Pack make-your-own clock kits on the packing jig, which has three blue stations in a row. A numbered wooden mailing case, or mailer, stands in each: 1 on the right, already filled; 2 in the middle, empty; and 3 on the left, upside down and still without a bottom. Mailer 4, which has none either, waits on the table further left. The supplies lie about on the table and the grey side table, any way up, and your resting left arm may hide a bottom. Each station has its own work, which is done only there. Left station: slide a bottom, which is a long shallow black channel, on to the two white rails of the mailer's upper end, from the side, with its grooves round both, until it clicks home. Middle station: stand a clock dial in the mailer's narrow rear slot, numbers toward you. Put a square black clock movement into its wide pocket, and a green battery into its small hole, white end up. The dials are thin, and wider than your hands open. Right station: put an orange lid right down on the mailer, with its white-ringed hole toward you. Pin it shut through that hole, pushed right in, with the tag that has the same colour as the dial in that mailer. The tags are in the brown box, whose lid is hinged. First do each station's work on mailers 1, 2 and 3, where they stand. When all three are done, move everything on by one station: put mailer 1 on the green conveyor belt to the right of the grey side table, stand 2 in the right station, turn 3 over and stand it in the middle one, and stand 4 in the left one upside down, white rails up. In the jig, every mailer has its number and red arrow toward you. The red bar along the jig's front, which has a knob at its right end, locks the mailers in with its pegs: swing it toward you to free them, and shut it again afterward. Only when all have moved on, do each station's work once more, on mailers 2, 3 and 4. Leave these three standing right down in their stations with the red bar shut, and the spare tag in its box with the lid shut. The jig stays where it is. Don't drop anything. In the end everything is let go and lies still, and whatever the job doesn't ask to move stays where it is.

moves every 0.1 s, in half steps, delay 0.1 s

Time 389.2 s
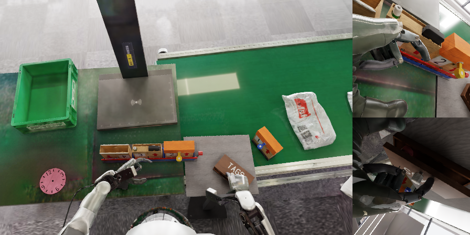C564 R561809302506600501485500599087e596769216 L462789317589537474469508405069e396766244

R495512494502500498500
R495512494502500498500
R495512494502498498500
R495508494e484504488
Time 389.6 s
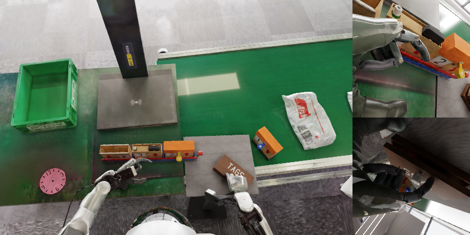C564 R560810301508600503485498599087e595769215 L462789317589537474469508405069e396766244

R498508496e483506490
R498510496
R500512496
R500508498
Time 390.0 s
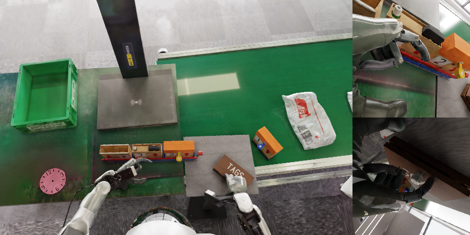C564 R560812301508600503485498599087e593770214 L462789317589537474469508405069e396766244

R498504498
R496502498
R498502498
hold
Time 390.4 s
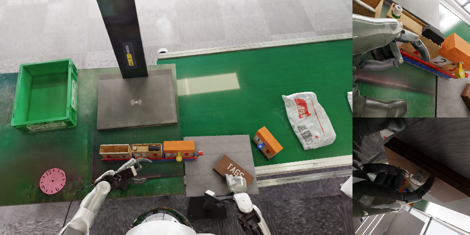C564 R560812301508600503485498599087e593770214 L462789317589537474469508405069e396766244

hold
hold
R498504498
R498506498
R500504498
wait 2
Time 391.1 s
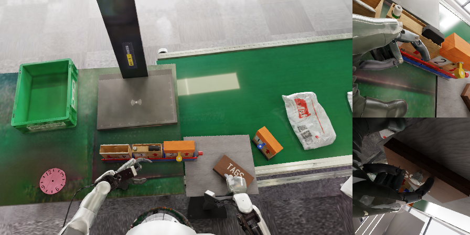C564 R560813301508600503485498599087e594770214 L462789317589537474469508405069e396766244

hold
R500482502500502500500e506498503
R502440504e526490513
R500406504e541484521
R500416504e537484522
R500458502e519492512
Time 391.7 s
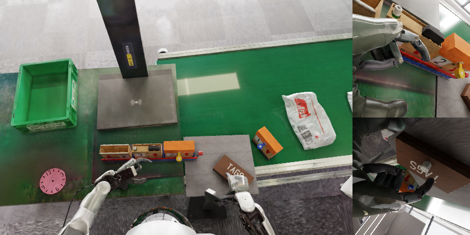C564 R560800300508600502486499599087e598768216 L462789317589537474469508405070e396766244

R500486502
R500496502
R500496502
R500496504
R498496504
R498496502
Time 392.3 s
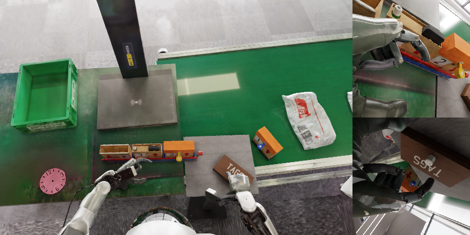C564 R560798301508600503485498599087e600767217 L462789317589537474469508405070e396766244

hold
hold
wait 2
L496508496501500506500e498500498
L487528489500502520500e489498491
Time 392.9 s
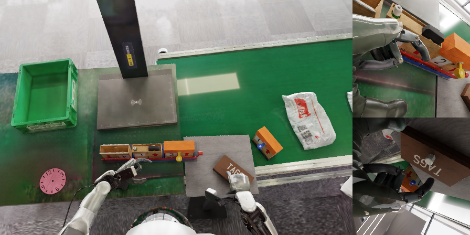C564 R560798301508600503485498599087e600767217 L462790316589538474469508405070e395766244

L470552481501500542500e478496482
L449568476503498560500e467494474
L428574472506496570500e460492468
L407570477509494577500e456488465
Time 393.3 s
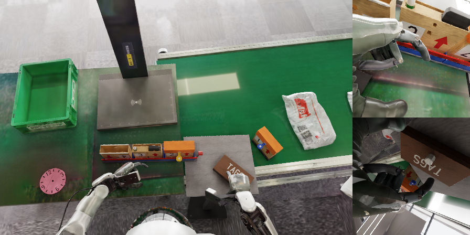C564 R560798301508600503485498599087e600767217 L452803312567571477469498405070e390765240

L391556480513490581500e456486465
L386536487517488577500e456484465
L390516491518486568500e460482466
L405498495519488558500e467484472
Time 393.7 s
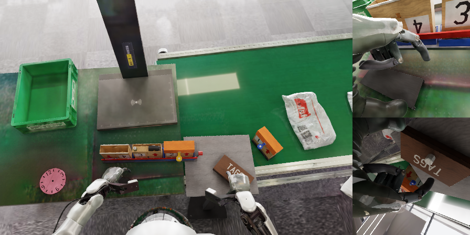C564 R560798301508600503485498599087e600767217 L429811311520598491481495402070e382762234

L427490496517490544500e473486479
L455490497511494525500e482490486
L483496496503498510500e491496493
L496500498
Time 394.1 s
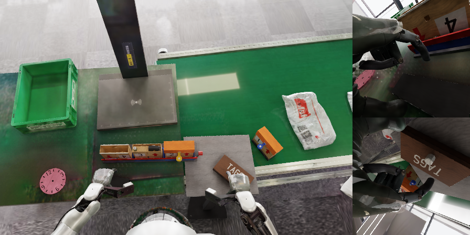C564 R560798301508600503485498599087e600767217 L420809310500600500486500401070e378760230

hold
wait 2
L500506500
L500512500
L502516500
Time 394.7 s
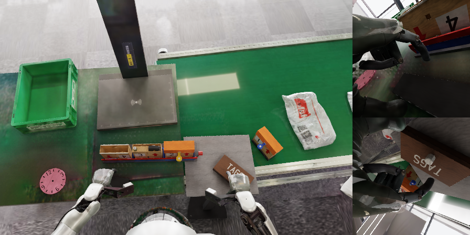C564 R560798301508600503485498599087e600767217 L419810310499600500487500401070e379760230

L504514500502498500500e519512490
L504512500e521514488
L504514496
L500512498
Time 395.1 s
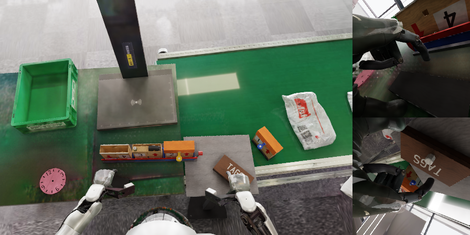C564 R560798301508600503485498599087e600767217 L420813310499600501487501401070e381762229

L500510500
L502508500
L504508500e517510492
L502508500e519510492
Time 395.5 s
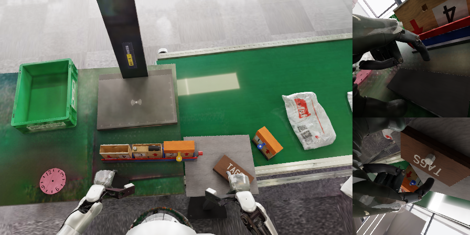C564 R560798301508600503485498599087e600767217 L419814310499600501487500401070e382762229

L502512498
L500512500
L502510500
L502510500
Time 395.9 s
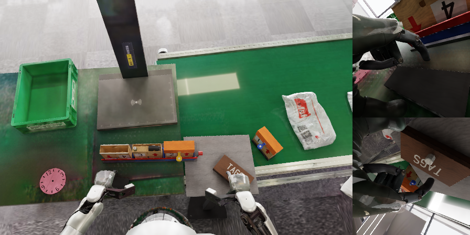C564 R560798301508600503485498599087e600767217 L419816310499600500488500401070e384763228

L502510500
L502506500
L502502500500500498460
L502500500500500498460
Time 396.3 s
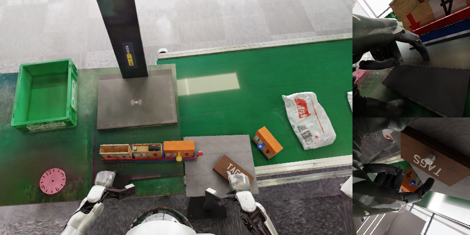C564 R560798301508600503485498599087e600767217 L420818310499600500487500401061e384764228

L502500500500498500460
L500500502500498500460
L502500500500500500460
hold
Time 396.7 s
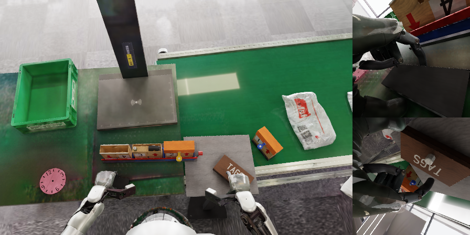C564 R560798301508600503485498599087e600767217 L420818310499600500488500401051e385764228

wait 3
L498488502
L498476502500500498490
L494470503
L492470501
L492470503502500498490
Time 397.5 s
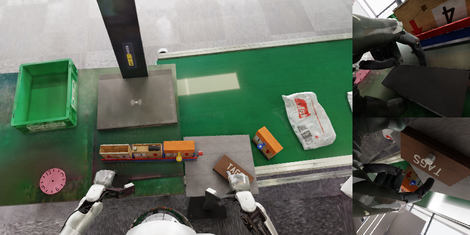C564 R560798301508600503485498599087e600767217 L420813310500600500488500401052e383763227

L494470503
L494472501
L486476504500500498490e499500494
L477480509e498500496
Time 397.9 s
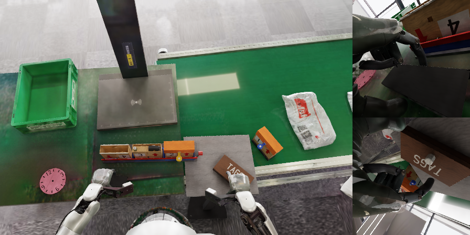C564 R560798301508600503485498599087e600767217 L419808310502600500487501401052e382762227

L477482511
L479480510502500498490
L475480511
L475480511500500498490
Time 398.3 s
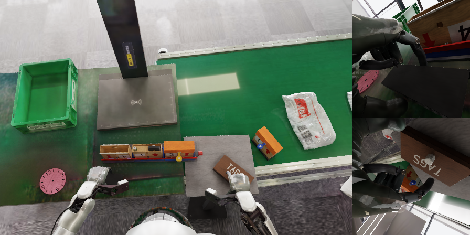C564 R560798301508600503485498599087e600767217 L414804312504600500488501401052e380761227

L475480511
L481484510
L481490510502498500490
L477490511
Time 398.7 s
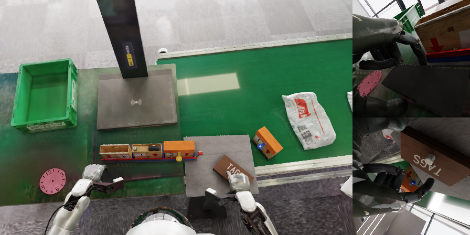C564 R560798301508600503485498599087e600767217 L411801314505600500488501401052e378760228

L469490514
L469490514
L469492514500498500490
L469492514
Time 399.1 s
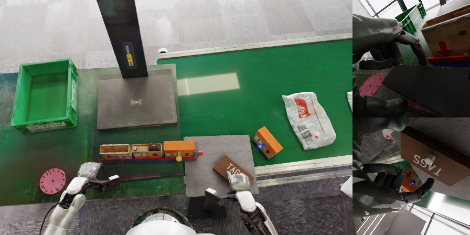C564 R560798301508600503485498599087e600767217 L406800316505600501489501401052e376758229

L469490514
L477492511
L477494511
L475494513500498498490
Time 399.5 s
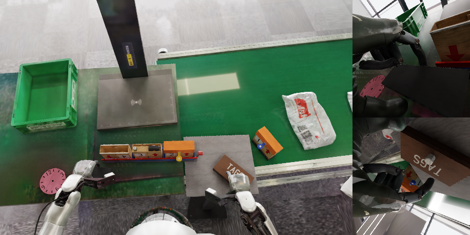C564 R560798301508600503485498599087e600767217 L401798318505600500489501401052e374757230

L470492516
L470492516
L470492516
L472490517
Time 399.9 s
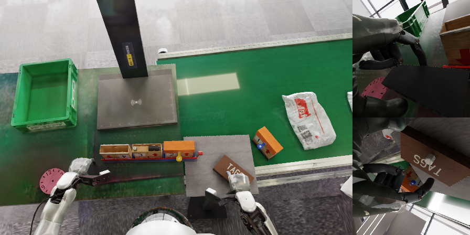C564 R560798301508600503485498599087e600767217 L396797320506600500490501401052e372755232

L472490517
L477494513
L478494515500498502490
L476492517
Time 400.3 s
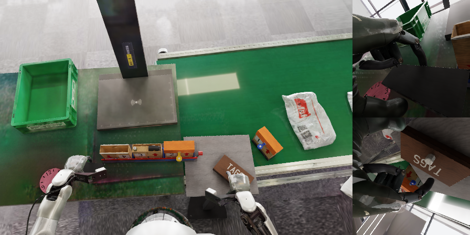C564 R560798301508600503485498599087e600767217 L392796323506600500490501401052e371754234

L474492519500498500490
L472492519
L472492519500496502490
L472492519
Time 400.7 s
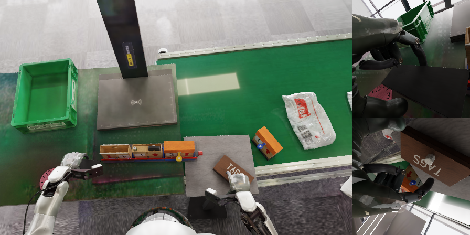C564 R560798301508600503485498599088e600767217 L387795326506600500491501400052e370752237

L474492519
L480494514
L484494518
L482494522500498502490
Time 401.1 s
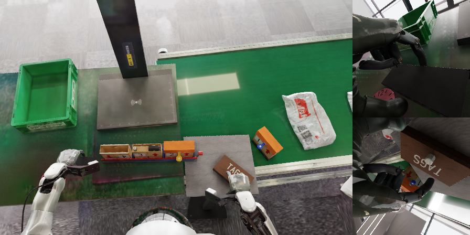C564 R560798301508600503485498599088e600767217 L383794330506600500492500400052e369751240

L481490526
L483492526500496502490
L485492526
L487494524
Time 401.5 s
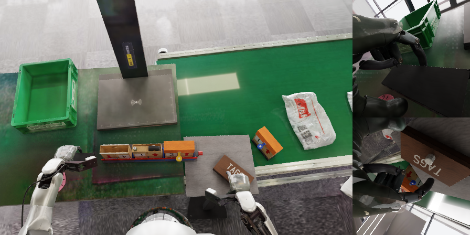C564 R560798301508600503485498599088e600767217 L379792335504600500495500400052e369750245

L488494521500498500490
L490494521
L502496516500498502490
L510498513
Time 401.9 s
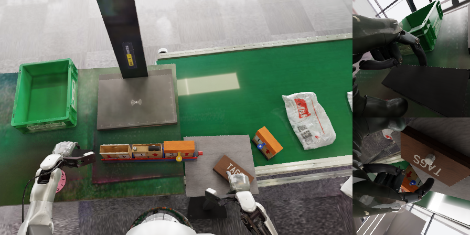C564 R560798301508600503485498599088e600767217 L377792338504600500496500400052e370749248

L515498510500498502490
L513498511
L513498511500498502490
L511498509
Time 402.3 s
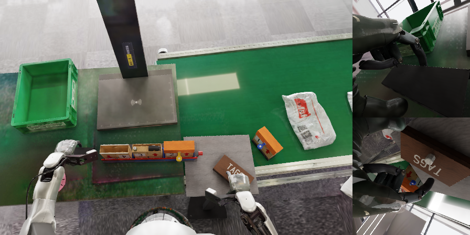C564 R559798301508600503485498599088e600767217 L380791340502600500497500400052e372750250

L511498507
L509498507500498500490
L509498507
L509496507500498502490
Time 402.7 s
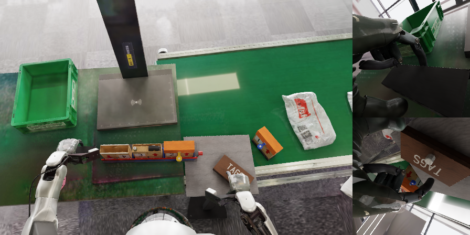C564 R559798301508600503485498599088e600767217 L381791342502600500499500400052e373750251

L509498507
L511498509
L509498507500498502490
L507498507
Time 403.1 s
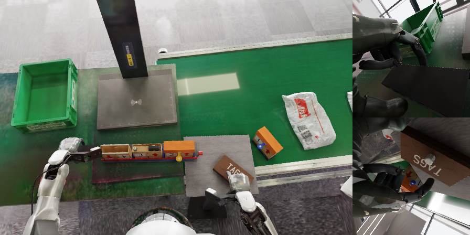C564 R559798301508600503485498599088e600767217 L383791343501600500500500400052e374751252

L511498507
L509498507
L506500503
hold
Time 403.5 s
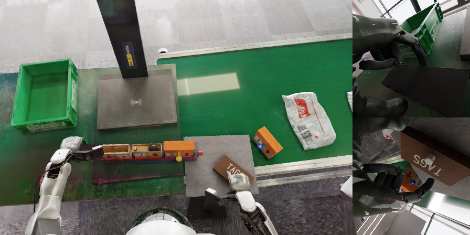C564 R559798301508600503485498599088e600767217 L385791344500600500500500400052e375751253

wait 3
L502500502
L502500502502498502490
L506500501
L510500501
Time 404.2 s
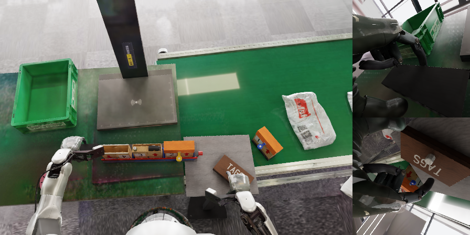C564 R559798301508600503485498599088e600767217 L385791344499600500501501400052e376751254

L508498501
L508500499
L510500499
L510500501
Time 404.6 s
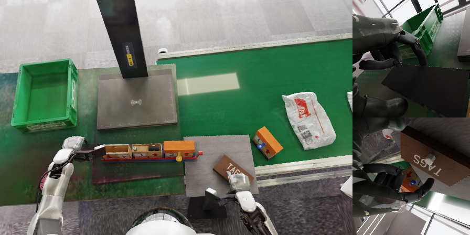C564 R559798301508600503485498599088e600767217 L387791344499600501501501400052e376752254

L510500501
L510498501
L510498501
L510500499
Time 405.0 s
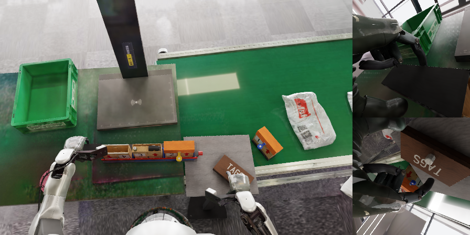C564 R559798301508600503485498599088e600767217 L389790344499600501501501400052e377753254

L510500499
L510502501
L506500501
hold
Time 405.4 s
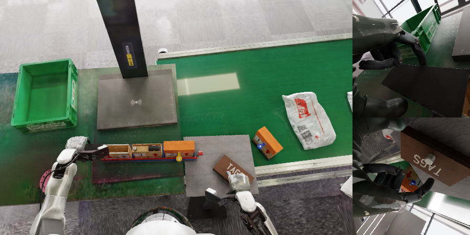C564 R559798301508600503485498599088e600767217 L390791344500600501501501400052e378753254

hold
hold
L512498501
L524500501
L532502500
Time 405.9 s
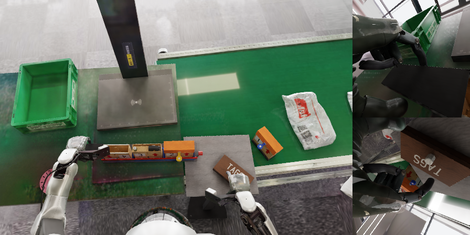C564 R559798301508600503485498599088e600767217 L392790344499600501502501400052e379754254

L522502499
L522500499
L526500499
L532500500
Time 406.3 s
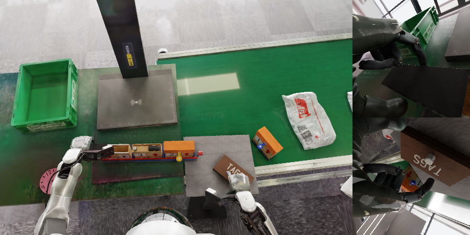C564 R559798301508600503485498599088e600767217 L396790345499600501502501400052e381755254

L532502500
L532500500
L532500500
L526500499
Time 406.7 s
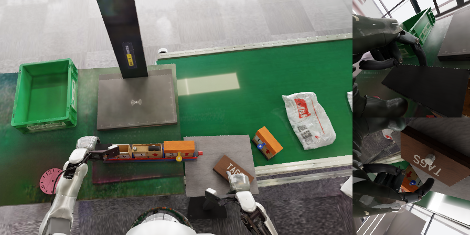C564 R559798301508600503485498599088e600767217 L403791345499600501502501400052e384757255

L526500501
L528500501500500498490
L532500500
L530500501
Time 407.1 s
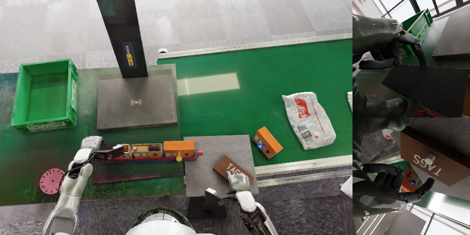C564 R559798301508600503485498599088e600767217 L408791345500600501502501400052e387758256

L528500501
L526498501
L524498499
L518500500e526510501
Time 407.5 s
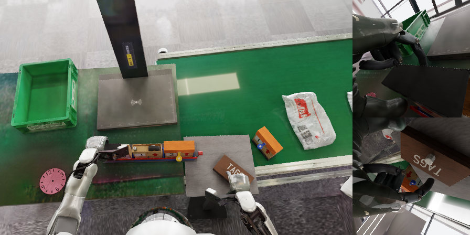C564 R559798301508600503485498599088e600767217 L413791345500600500502500400052e391759256

L518500500e528512501
L520500500
L516500500
L512500501
